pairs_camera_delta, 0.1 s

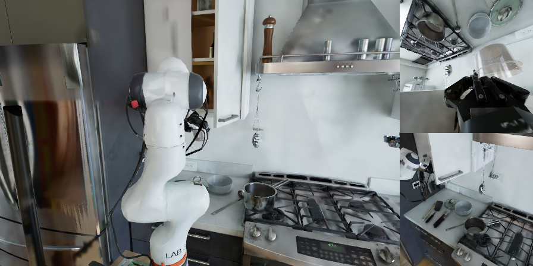R 42 -21 1246, 64 51 57, -59 -14 79, 8. Camera 713, 0 -97 -23

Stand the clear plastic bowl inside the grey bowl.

position x=+8 y=+25 z=+19 rotation rx=+2.7 ry=+2.0 rz=+0.2 grip=-8
